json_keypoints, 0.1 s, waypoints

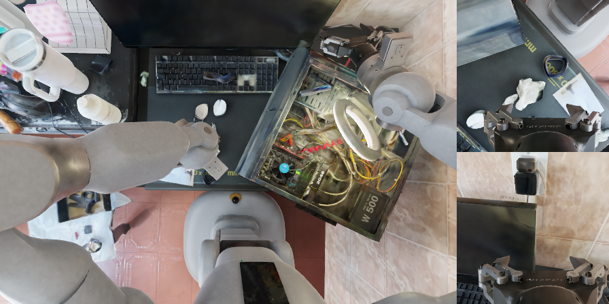R 657 -221 312, 80 12 -59, 16 -99 1, 102. L 336 136 118, 0 0 -100, -73 69 0, 94. Camera 295 74 971, 5 -2 -100, 2 -100 2
{"right": {"points": [561.4, -235.2, 382.8, 647.5, -160.9, 310.8, 666.4, -281.2, 312.3]}, "left": {"points": [336.5, 135.9, 238.1, 295.0, 174.7, 118.0, 378.0, 96.4, 118.2]}}

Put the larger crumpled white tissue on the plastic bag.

{"left": {"points": [342.0, 127.2, 238.6, 300.2, 166.3, 118.4, 383.9, 87.1, 118.8]}}
